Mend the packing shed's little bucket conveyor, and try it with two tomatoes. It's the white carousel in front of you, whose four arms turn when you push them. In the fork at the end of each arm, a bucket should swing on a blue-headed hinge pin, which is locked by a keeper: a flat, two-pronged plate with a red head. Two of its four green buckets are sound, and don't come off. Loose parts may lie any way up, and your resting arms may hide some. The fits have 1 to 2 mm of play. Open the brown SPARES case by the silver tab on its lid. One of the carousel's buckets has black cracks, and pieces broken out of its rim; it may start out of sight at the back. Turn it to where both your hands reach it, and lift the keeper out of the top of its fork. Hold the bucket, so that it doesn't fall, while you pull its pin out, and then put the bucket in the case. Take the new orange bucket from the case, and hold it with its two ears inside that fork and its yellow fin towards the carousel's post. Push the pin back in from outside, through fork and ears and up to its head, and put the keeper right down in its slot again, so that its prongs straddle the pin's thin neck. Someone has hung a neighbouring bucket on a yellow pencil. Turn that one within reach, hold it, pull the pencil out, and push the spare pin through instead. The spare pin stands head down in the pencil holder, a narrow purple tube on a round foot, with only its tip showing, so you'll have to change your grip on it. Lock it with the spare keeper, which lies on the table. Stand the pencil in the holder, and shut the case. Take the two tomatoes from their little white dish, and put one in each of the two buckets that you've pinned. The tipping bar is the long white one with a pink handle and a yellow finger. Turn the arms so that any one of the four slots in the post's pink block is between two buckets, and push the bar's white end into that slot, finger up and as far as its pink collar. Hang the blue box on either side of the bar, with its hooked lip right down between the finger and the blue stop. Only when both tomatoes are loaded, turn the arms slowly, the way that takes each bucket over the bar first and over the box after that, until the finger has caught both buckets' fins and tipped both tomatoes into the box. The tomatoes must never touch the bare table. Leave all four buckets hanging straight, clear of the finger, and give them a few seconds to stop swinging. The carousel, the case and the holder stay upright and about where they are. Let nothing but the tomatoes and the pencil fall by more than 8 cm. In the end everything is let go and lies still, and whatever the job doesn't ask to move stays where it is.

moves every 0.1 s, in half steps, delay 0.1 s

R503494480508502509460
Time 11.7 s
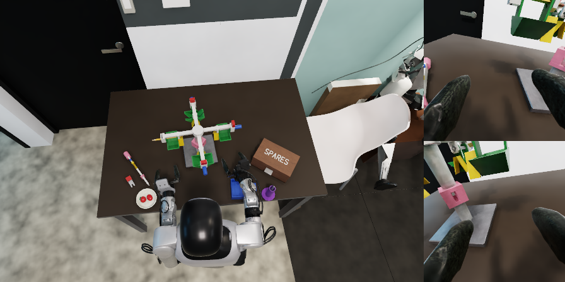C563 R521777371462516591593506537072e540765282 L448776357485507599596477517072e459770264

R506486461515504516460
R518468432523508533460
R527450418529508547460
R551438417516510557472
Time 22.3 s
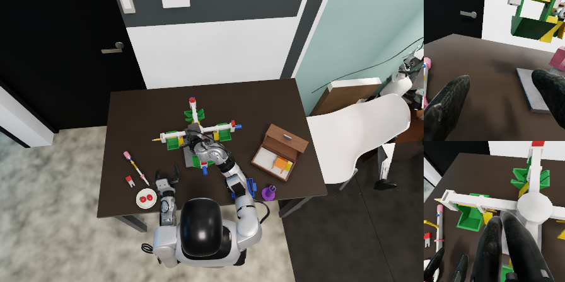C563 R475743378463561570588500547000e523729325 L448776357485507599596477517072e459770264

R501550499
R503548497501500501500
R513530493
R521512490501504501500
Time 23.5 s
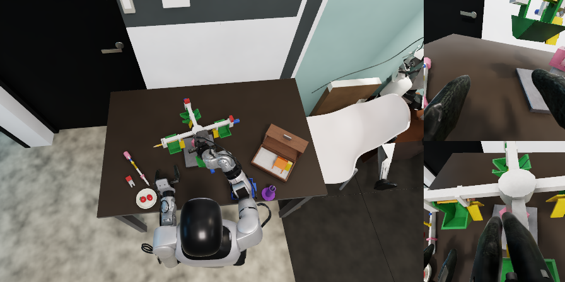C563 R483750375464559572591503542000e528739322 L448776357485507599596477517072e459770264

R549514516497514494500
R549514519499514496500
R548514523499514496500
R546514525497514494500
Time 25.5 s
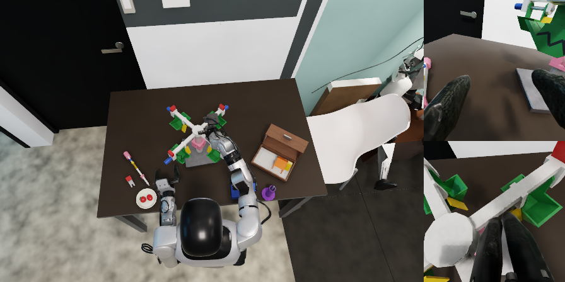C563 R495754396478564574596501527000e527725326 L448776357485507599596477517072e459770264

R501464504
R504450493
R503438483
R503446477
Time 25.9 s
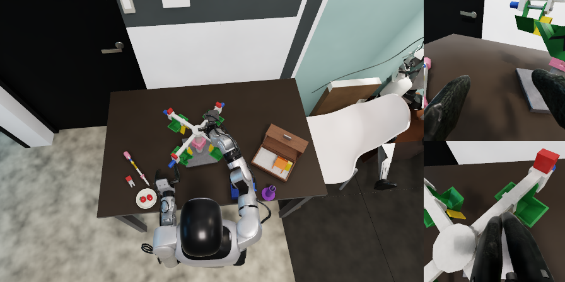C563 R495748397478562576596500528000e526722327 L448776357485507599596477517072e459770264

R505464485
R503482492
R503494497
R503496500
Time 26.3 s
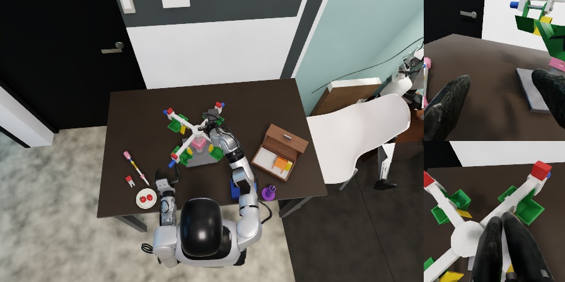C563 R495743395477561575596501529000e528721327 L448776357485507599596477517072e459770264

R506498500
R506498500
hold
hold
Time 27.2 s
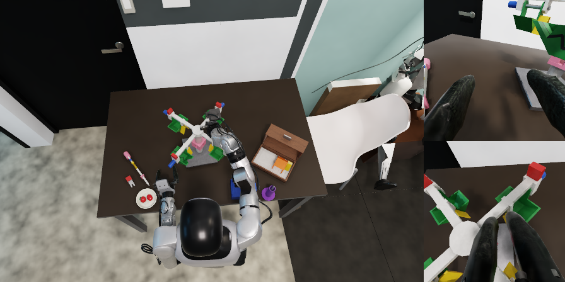C563 R497742394478562576597502526019e530721327 L448775355488506599597478513054e457770263

R598504466487524521540 L508420453527558508500
R615520458490526518529 L513404462528564512500
R620532454494526514514 L519396471527564513500
R620542448498526507500 L526396495527560513500
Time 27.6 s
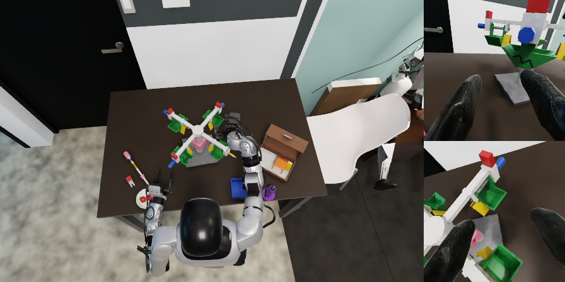C563 R519747388486566573599514506070e541731323 L452760348528493596595487471045e444766259

R617544445499526501500 L529402516524556510500
R613550444497526494500 L524424527518544507500
R613556441496526490500e562546435 L514452529511534506500
R610564438495532489500e556542429 L501478518504516501500
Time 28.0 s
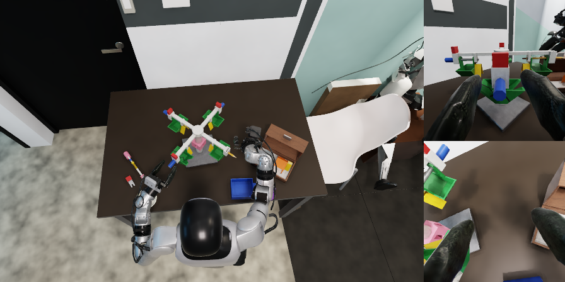C563 R537755379498568573599512491070e549741315 L458746351554484582583497445045e435763267

R607568438493536490500 L496492510
R597572439492538494500 L494500503
R611570440492546494500 L493498501
R611570442493546496500 L493496501
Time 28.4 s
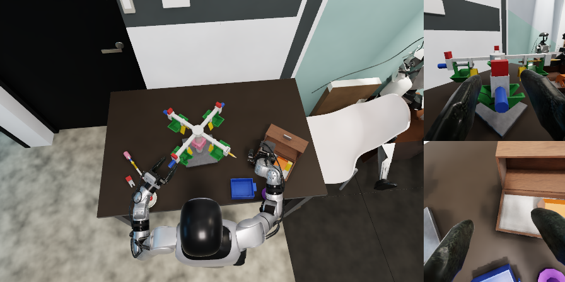C563 R556769368517572567595505470070e557749302 L459745352559483579580498440045e433763271

R607570447493542496500 L491496503
R586556459496532496500 L491498503
R567542469496524496500 L493498501
R540524481497514497500 L496498501
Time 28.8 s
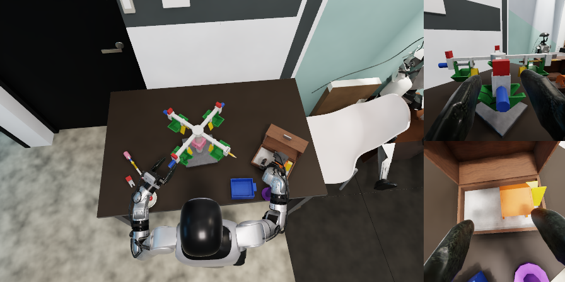C563 R572780359533574558586501449070e559752294 L458745353558483580581498441045e433763271

R523514486499508499500
R513508490
R510508490
R509506492
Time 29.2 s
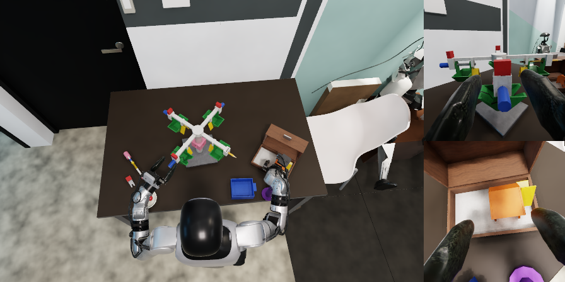C563 R574781359535574558585501447070e560752292 L458745353558483580581498441045e433763271

R509506492
R507504493
R504502496
hold
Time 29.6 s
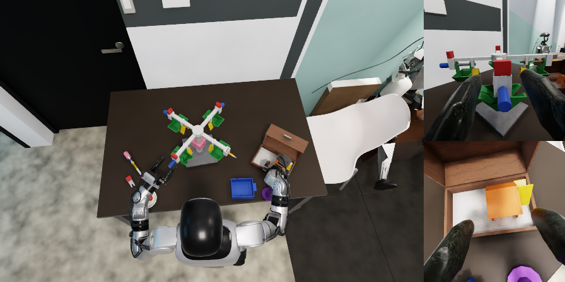C563 R575782358535574557584501446070e560753292 L458745353558483580581498441045e433763271

hold
hold
L514498512501502501500
L527494522
L533498532
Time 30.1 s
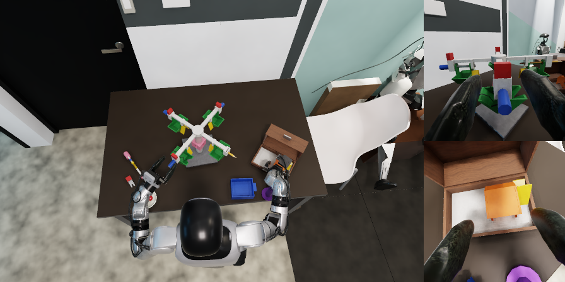C563 R575782358536574557584500446070e560753292 L459743353559481579580499440045e433763272

L532504533
L521508524
L511510512
L506510503
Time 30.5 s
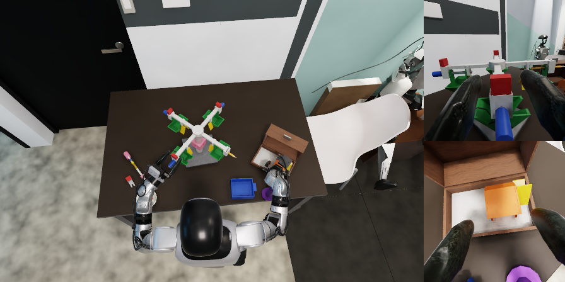C563 R575782358536574557584500446070e560753292 L463742358559481578580499440045e434763277

L504506501
L504506501
L504506501
L503504500
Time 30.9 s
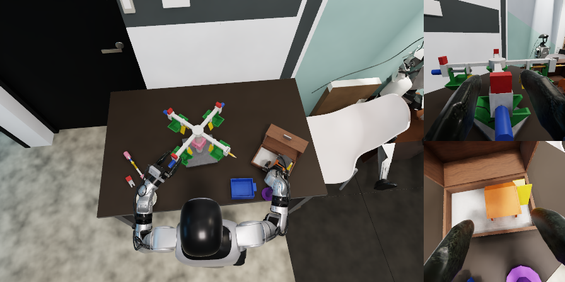C563 R575782358536574557584500446070e560753292 L463743358559482579580498440045e434763277

hold
hold
hold
L500500500501500501460
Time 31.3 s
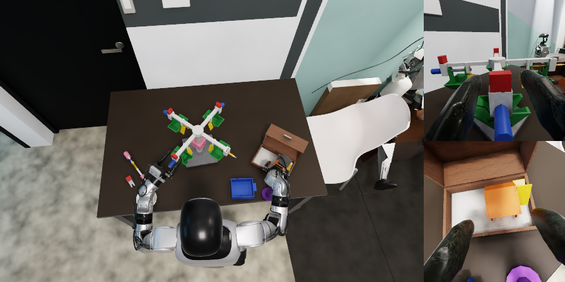C563 R575782358536574557584500446070e560753292 L463743358559483579580498440045e434763277

L500500500503500500460
L500498500501500499469
L500498500501500499478
L500500500500500500478
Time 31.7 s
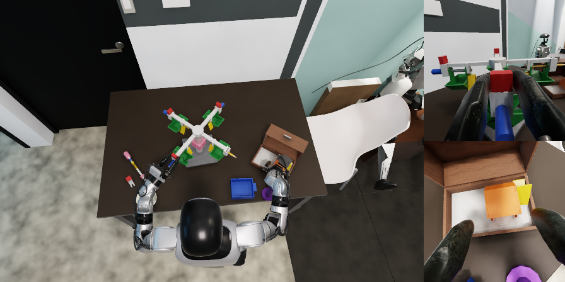C563 R575782358536574557584500446070e560753292 L463743359558482579580499440023e434764277

L500500500500500500478
L500480500
L501462499
L500442497
L499434496
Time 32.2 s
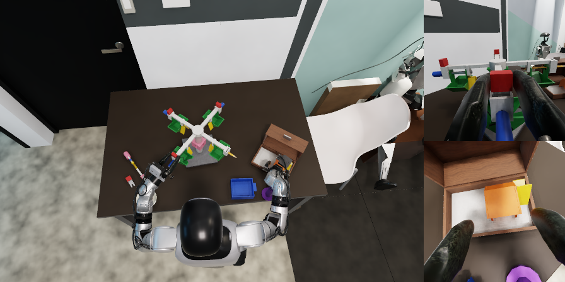C563 R575782358536574557584500446070e560753292 L463740359559483579580500440023e433762279

L487446498493504501490
L477462500484506501490
L456486503479502510490
L445502506477496517490
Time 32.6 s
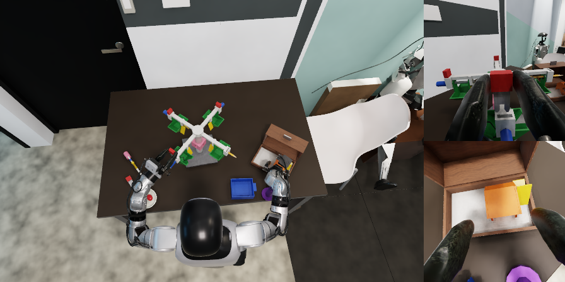C563 R575782358536574557584500446070e560753292 L461731358561488578579499439023e427757282

L432538513467490526490
L428564517460486530490
L429596516443488530490
L433616514432492530490
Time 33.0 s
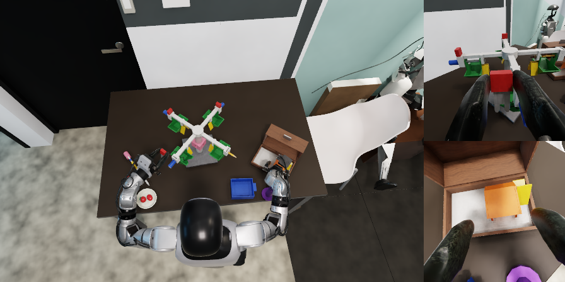C563 R575782358536574557584500446070e560753292 L451739360558513580581499442023e421749283

L442628509425496528490
L446632505422496528490
L453642503423492535490
L457652505424488543490
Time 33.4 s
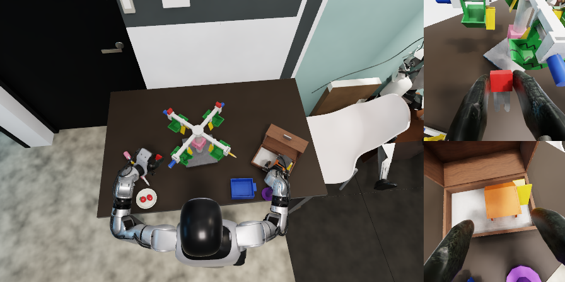C563 R575782358536574557584500446070e560753292 L444759361552554566582490444023e419740289

L469660508428484550490
L480662508431482553490
L483638505444482549490
L477612500457482545490
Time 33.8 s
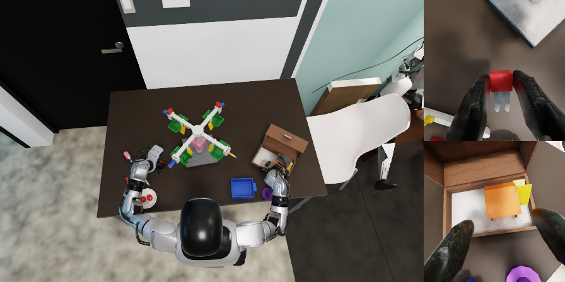C563 R575782358536574557584500446070e560753292 L443784363532586540587490451024e425739303

L473578498475486529490
L479554501488490517490
L480534505500494508490
L490528507
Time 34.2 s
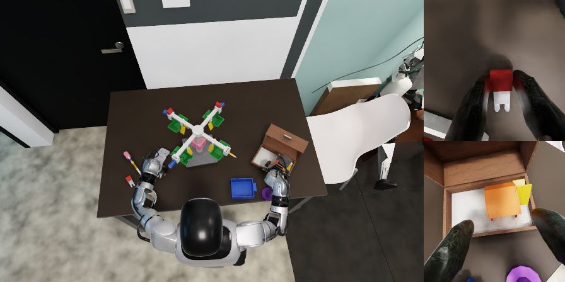C563 R575782358536574557584500446070e560753292 L441798361516595527591496458024e433742310

L489516505
L493504507
L493496507
L494496506
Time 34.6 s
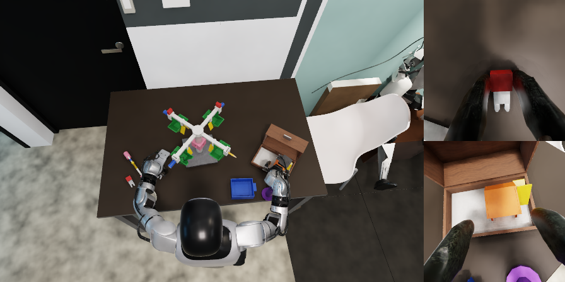C563 R575782358536574557584500446070e560753292 L440802361515595527591497458024e434743310

L494496506
L494494506
L496496504
L499496504
L499496504
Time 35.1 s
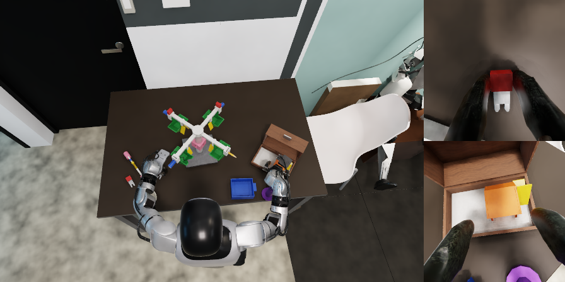C563 R575782358536574557584500446070e560753292 L439802362514595527591498459024e434743310

hold
hold
hold
hold
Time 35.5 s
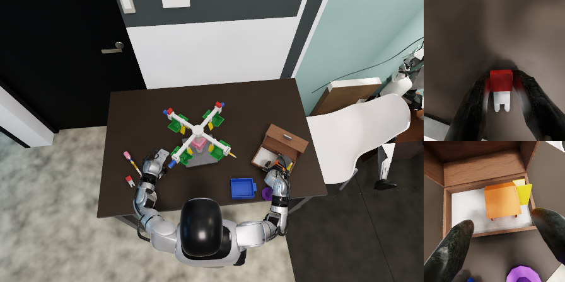C563 R575782358536574557584500446070e560752292 L439801362514595528591499459024e434743310

hold
R507510507 L500498500500500500520
R512522516 L500498500500500500520
R521534522 L499484496500500500517
R522536526 L496470490
R521534524500500497500 L496460487
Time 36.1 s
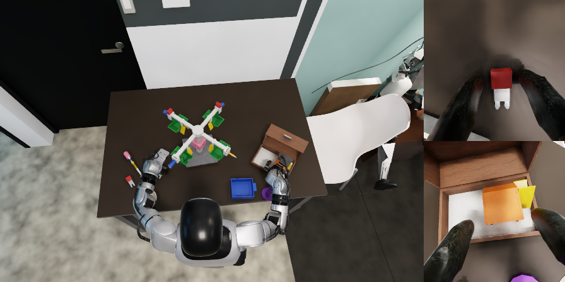C563 R577785360535575557584501446070e560752293 L439800362513595528591500459042e434743310

R519530523 L497462486
R513518513 L503476489
R507508507 L503488494
L504496499
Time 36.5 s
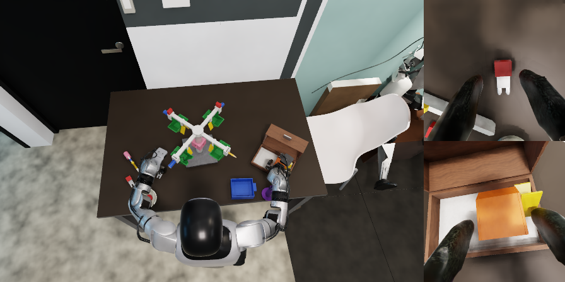C563 R580790363536574557584500446070e560751295 L437794360512595528591501459042e431741309

hold
R500498503
R500498503
R500498503
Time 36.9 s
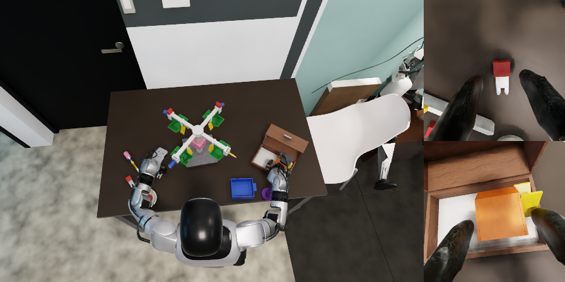C563 R580790363536574556584500446070e560751295 L438794360513595528591500459042e431741309

hold
hold
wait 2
R500498500500500500494 L499500499500500500494
R500498500500500500494 L499500499500500500494
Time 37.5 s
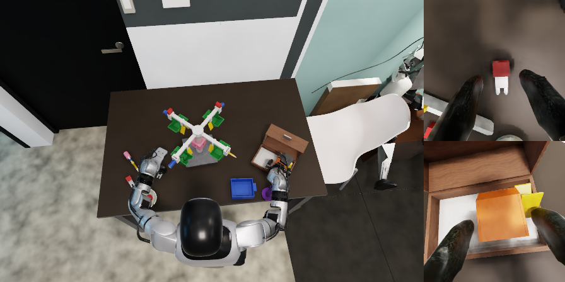C563 R580790363536574557584500446069e560751295 L438794360513595528591500459042e431741309

R500500500500500500488
R500500500500498500488
R500500500500500500488
R500500500500500500488
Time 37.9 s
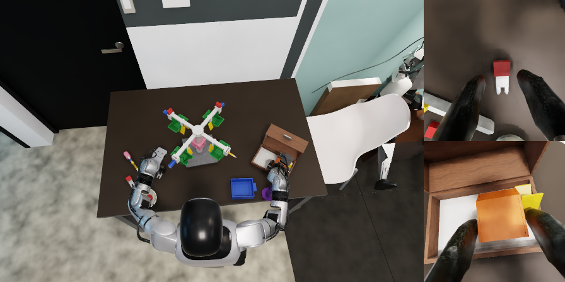C563 R580790363536574557585500447054e560751295 L438794360513595528591500459037e431740309

R499502499500500500488
R497502500500500500494
R499502499500500500494
R499480499500500500494 L504488493507502490500
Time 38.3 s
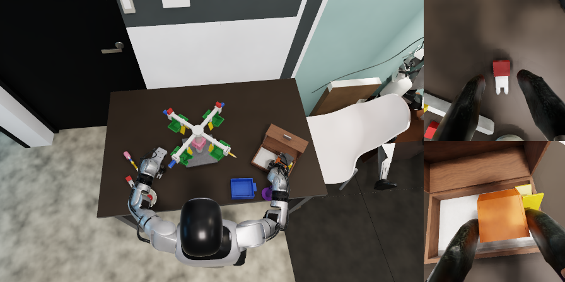C563 R580790364536574557585500447052e560750295 L438794360513595528591500459037e430741308

R499458499500500500504 L506472486514504480500
R496438499499496501500 L517438475530508465500
R496428501499492501500 L533410471543510455500
R487444498494474500500 L546386470556514451500
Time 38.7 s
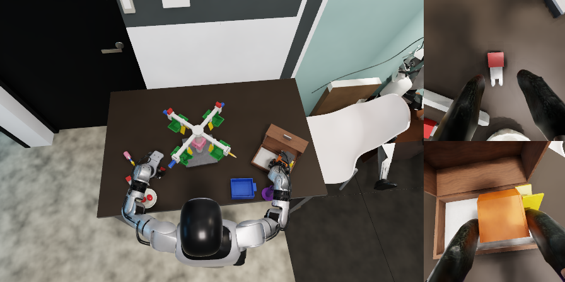C563 R580783363536574557585499447052e562749296 L438790355525590535590491458037e425742300

R479464495490458501500 L553368474566516450500
R465476489484438498500 L550360477574516459500
R449480485479426495500 L547356477581514469500
R433480476478420488500 L547360488580506476500
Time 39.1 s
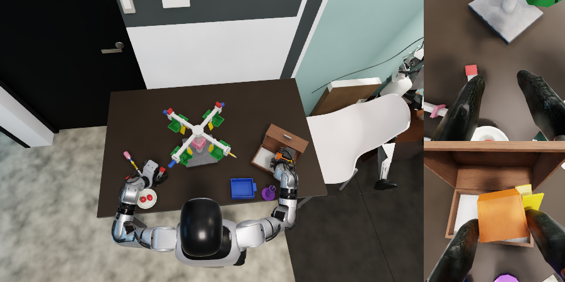C563 R577775362521577560596495472052e567741296 L446774348549566557583484447037e419745281

R423484469476420484500 L544368494575500477500
R406482463475420483500 L534398503558498483500
R399482456472424480500 L525428506541498488500
R393488453469426480500 L514464506521500493500
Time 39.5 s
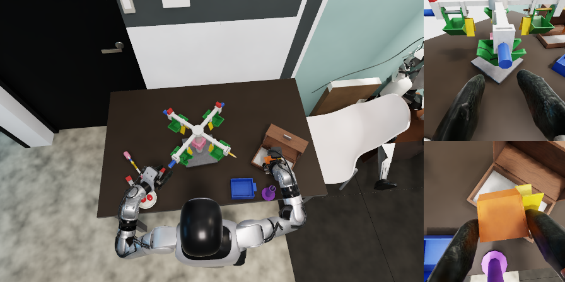C563 R563771357501584554597486521052e571731295 L454755348557532576581496441037e422751271

R398494449465426478500 L507486502510500496500
R410502450465426478500e487440541
R422508451465428478500e482442539
R423516449471428478500
